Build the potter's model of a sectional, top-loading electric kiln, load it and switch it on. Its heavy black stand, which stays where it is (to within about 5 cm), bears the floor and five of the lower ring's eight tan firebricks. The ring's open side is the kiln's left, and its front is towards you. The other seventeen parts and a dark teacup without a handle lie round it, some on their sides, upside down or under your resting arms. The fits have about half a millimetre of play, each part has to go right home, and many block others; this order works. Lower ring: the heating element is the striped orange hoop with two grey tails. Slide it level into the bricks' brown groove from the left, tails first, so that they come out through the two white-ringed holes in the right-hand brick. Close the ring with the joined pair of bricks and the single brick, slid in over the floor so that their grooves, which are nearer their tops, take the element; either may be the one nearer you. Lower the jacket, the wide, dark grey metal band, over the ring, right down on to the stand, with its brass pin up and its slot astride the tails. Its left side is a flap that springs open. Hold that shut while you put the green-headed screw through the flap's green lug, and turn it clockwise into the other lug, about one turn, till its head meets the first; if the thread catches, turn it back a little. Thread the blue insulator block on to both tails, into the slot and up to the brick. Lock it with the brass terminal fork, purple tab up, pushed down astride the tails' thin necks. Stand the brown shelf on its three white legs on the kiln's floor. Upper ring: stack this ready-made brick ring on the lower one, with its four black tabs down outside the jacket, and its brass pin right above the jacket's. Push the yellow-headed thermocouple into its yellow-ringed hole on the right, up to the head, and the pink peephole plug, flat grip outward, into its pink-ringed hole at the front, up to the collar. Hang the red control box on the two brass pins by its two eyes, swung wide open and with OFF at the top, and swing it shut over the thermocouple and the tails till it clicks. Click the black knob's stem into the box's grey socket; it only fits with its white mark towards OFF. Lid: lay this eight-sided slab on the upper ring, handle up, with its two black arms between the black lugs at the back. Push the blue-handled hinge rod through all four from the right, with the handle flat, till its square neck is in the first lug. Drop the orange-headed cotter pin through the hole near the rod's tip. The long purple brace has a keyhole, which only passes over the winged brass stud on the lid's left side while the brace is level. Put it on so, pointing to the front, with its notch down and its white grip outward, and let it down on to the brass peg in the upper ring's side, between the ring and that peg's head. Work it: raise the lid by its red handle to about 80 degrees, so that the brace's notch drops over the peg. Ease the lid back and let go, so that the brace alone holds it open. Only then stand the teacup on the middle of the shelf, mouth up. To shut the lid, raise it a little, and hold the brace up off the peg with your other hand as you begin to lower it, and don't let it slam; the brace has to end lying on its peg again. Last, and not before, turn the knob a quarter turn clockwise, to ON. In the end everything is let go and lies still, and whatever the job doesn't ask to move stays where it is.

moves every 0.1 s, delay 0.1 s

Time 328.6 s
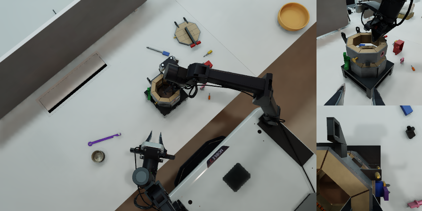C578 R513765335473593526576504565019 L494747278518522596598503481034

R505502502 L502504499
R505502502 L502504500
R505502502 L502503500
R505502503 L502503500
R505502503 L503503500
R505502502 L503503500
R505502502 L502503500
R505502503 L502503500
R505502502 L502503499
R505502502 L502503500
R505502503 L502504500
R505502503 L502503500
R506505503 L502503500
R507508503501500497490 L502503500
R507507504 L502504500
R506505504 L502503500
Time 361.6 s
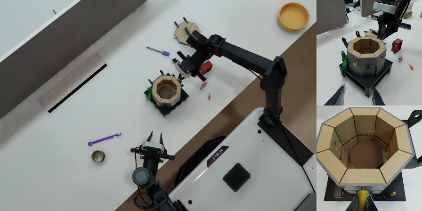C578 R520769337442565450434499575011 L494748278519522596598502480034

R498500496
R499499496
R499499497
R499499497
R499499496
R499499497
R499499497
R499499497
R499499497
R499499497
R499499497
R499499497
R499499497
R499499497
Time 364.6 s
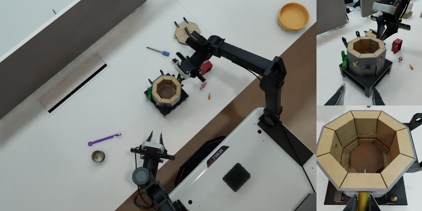C578 R519769336442563448434500575023 L494748278519522596598502480034

R500501503
R506494508
R512487513
R525483513504501497500
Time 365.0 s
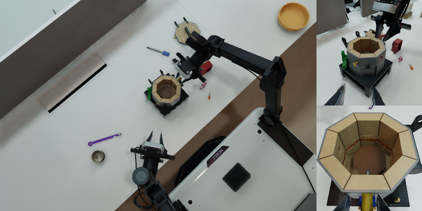C578 R520768336442562447433501574033 L494748278519522596598502480034

R535484510507501494500
R529489506507501494500
R531496503509500492500
R538501500511500489500
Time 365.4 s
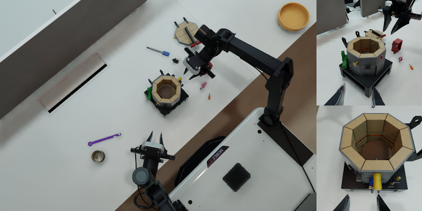C578 R529761338444566449433501575033 L494748278519522596598502480034

R544500499513500487500
R544504501515500486500
R545510502516499484500
R534510504513499487500
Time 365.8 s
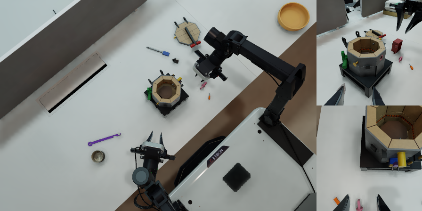C578 R543761335454578458432500573033 L494748278519522596598502480034

R530515506514499486495
R531522506517499485495
R528530510520498483500
R521534515520498483500
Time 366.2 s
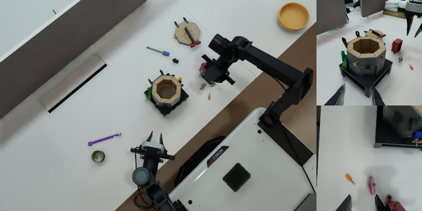C578 R553767334469590469430500571028 L494748278519522596598502480034

R511537518519498485500
R505534518517499488500
R502529518514499490500
R503520516511500492500
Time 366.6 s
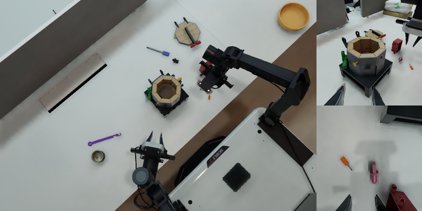C578 R556779337485598485426499567028 L494748278519522596598502480034

R503516514509501494500
R502514512508501494500
R502513512508501495500
R503511512507501495500
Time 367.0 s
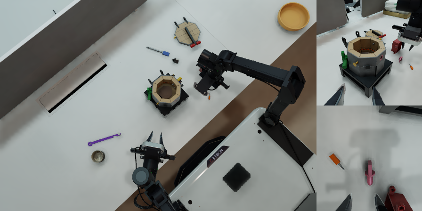C578 R555785339490599491425499566028 L494748278519522596598502480034

R503509512507501496500
R503508511506501496500
R503508511506501496500
R504508511506501495500
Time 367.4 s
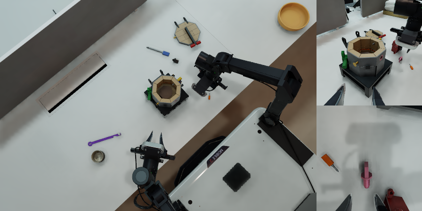C578 R554788340492599494424498565028 L494748278519522596598502480034

R504506510506501496500
R505503509505501497500
R505501509505501497500
R506501509505501497500
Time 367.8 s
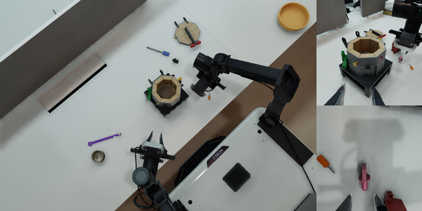C578 R553790341494600495424498565028 L494748278519522596598502480034

R506501509504502497500
R506501508504502497500
R506501508504502497500
R506500508504501497500
